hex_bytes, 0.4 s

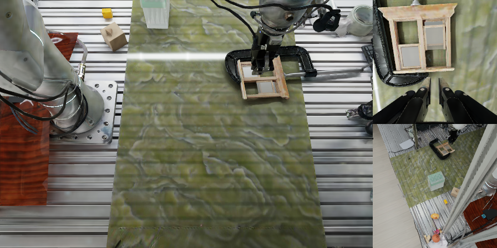R 199 691 428, 1 100 -1, 3 -1 -100, 9. Camera 818, 0 94 35, 100 0 0

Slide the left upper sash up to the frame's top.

9245D3AF980981377CFFF
